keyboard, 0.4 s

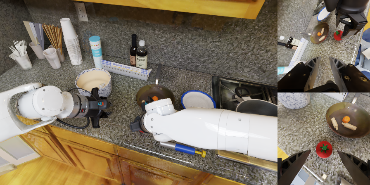R 26 610 392, -13 86 49, 97 0 26, 77. L -120 527 412, 46 74 49, 7 52 -85, 25. Camera 668, 0 72 69, 100 0 0

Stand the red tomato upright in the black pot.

R> a2 f19 w11 x3 L> x1
